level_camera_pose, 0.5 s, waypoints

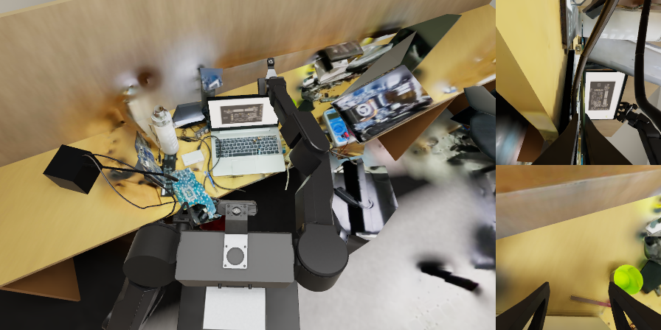R 105 987 915, -8 72 68, 99 0 12, 59. L -234 1183 444, 2 4 100, -1 -100 4, 5. Camera 1205, 2 88 47, 100 -2 0
R526747479492572568599500512059 L441796361502504600499400504005

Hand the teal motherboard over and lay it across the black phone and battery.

R526746479493572569599500510060 L441797361501504600499400504000
